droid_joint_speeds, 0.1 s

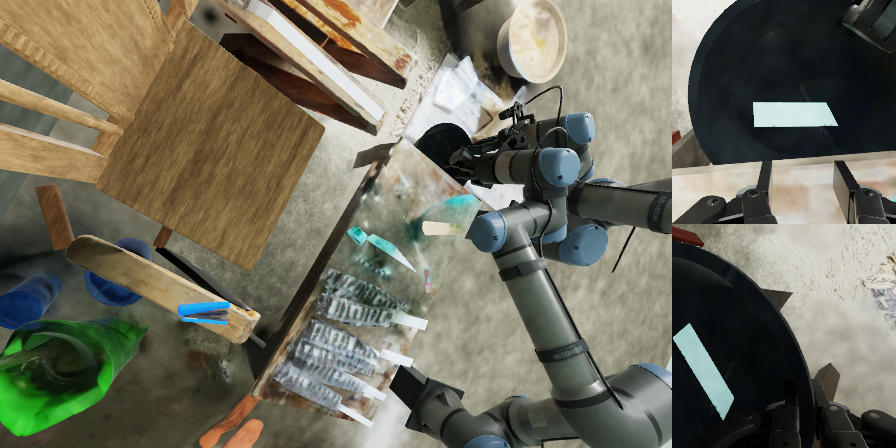R joints -107 -108 -154 1 108 25, 293 -444 429, 22 26 -94, -62 -70 -35, 12. L joints -140 -131 -76 -62 90 47, 362 -336 515, 0 1 -100, -99 14 1, 44. Camera 967 3 1313, -41 -6 -91, -80 -45 39

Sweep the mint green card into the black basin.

[0.00, 0.00, 0.00, 0.00, 0.00, 0.00, 1.00, 0.00, 0.00, 0.01, 0.00, 0.00, 0.00, 0.50]
